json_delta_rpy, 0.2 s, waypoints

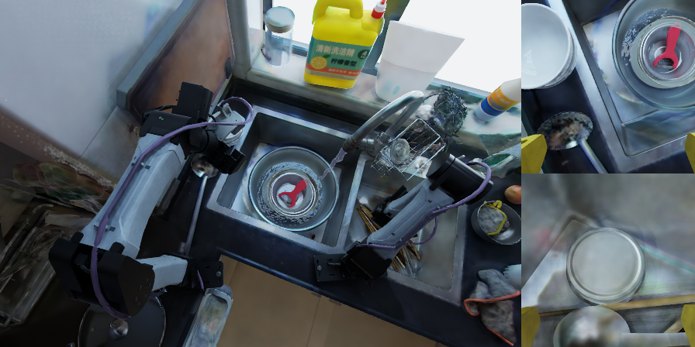R 153 -506 62, 3 -72 -69, -100 -7 3, 93. L 306 102 373, 28 -30 -91, -71 -70 1, 94. Camera -6 16 969, 37 -1 -93, -6 -100 -1

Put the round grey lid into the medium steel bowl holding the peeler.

{"right": {"position": {"x": 3.8, "y": -4.4, "z": 1.6}, "rotation": {"roll": -4.5, "pitch": -1.4, "yaw": -2.5}, "grip": 1.00}, "left": {"position": {"x": -0.2, "y": -0.3, "z": -0.1}, "rotation": {"roll": -0.1, "pitch": 0.1, "yaw": 0.0}}}
